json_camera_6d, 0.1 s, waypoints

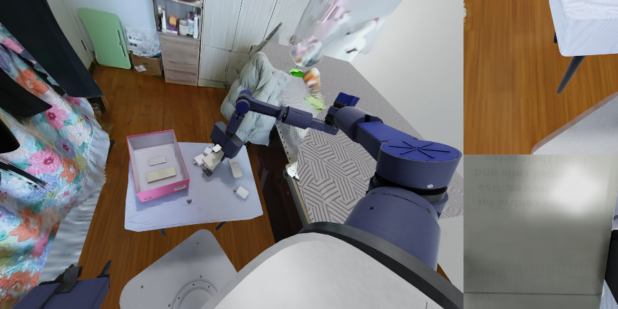R -64 1 769, -37 61 70, -66 -70 27, 55. L -400 320 443, -25 -11 96, 96 5 26, 82. Base. Head -40 62. Camera 745, 25 -54 -80
{"right": {"position": [-0.064, 0.001, 0.769], "rotation": [-0.657, 0.362, -0.661, -0.659, -0.701, 0.271], "gripper": 0.055}, "left": {"position": [-0.400, 0.320, 0.443], "rotation": [0.078, -0.992, -0.097, 0.964, 0.050, 0.260], "gripper": 0.082}, "base": [0.000, 0.000, 0.000], "head": [-0.698, 1.081]}

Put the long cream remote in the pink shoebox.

{"right": {"position": [-0.059, -0.012, 0.751], "rotation": [-0.733, 0.285, -0.617, -0.572, -0.749, 0.334], "gripper": 0.046}, "left": {"position": [-0.400, 0.320, 0.443], "rotation": [0.076, -0.992, -0.097, 0.964, 0.048, 0.262], "gripper": 0.082}, "base": [0.000, 0.000, 0.001], "head": [-0.692, 1.080]}
